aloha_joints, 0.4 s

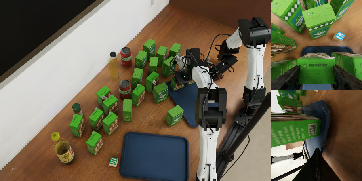R joints -45 125 57 -58 -56 -43, 251 -304 20, 34 81 -48, -17 -44 -88, 0. L joints -56 136 112 -37 -13 -22, 360 -199 80, 45 -25 -85, -49 -87 0, 53. Camera 78 580 1101, 33 -47 -82, -82 -58 0
[-0.973, 2.378, 1.952, -0.649, -0.231, -0.382, 0.53, -0.793, 2.185, 0.989, -1.005, -0.974, -0.752, 0.00]

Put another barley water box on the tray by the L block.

[-0.971, 2.376, 1.963, -0.655, -0.230, -0.380, 0.77, -0.798, 2.187, 0.978, -0.984, -0.900, -0.743, 0.00]
